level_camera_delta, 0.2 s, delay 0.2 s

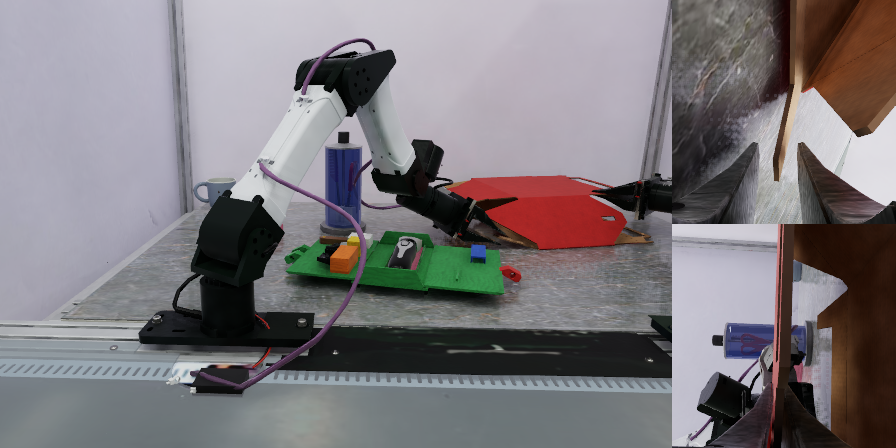R 561 219 1054, -70 0 71, 0 100 0, 2. L 304 277 928, 88 45 17, 44 -89 6, 17. Camera 300, 0 26 96, 100 0 0

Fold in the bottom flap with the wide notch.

R501500500500500500498 L508497503498498501483
